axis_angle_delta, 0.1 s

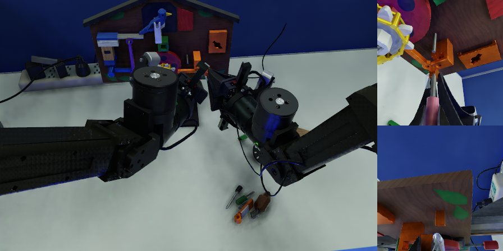R 499 -72 175, 89 45 10, 1 19 -98, 9. L 447 -36 195, 85 -46 -26, -2 -51 86, 10. Camera -43 22 618, 68 -6 -73, -9 -100 0

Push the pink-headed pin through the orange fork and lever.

right position: 0.0 0.0 0.0; gripper: 0.0
left position: 0.0 -0.1 0.3; rotation: -0.82 -0.44 -0.37 0.7; gripper: 0.0
